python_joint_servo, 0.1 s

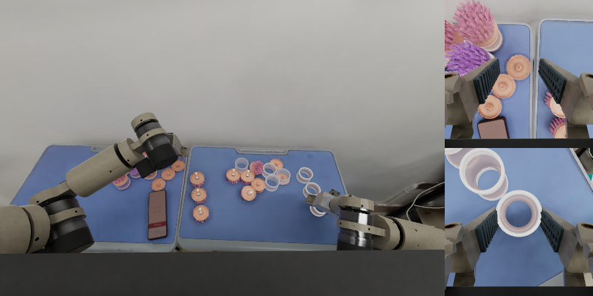R joints 125 -77 15 110 16 -113 -71, 342 -332 32, 33 -21 -92, -55 -84 -1, 48. L joints -120 -106 148 -77 1 95 -58, 525 171 80, 36 -1 -93, -2 -100 0, 49. Base. Head 0 53. Camera 78 0 721, 60 -1 -80, -1 -100 0
right.servo_j([2.185, -1.352, 0.267, 1.922, 0.278, -1.978, -1.247])
right.gripper.move(0.048)
left.servo_j([-2.101, -1.855, 2.577, -1.337, 0.009, 1.657, -1.007])
left.gripper.move(0.049)
base.move(0.000, 0.000, 0.000)
head.move(0.000, 0.920)

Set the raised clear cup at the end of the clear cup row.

right.gripper.move(0.036)
left.gripper.move(0.046)
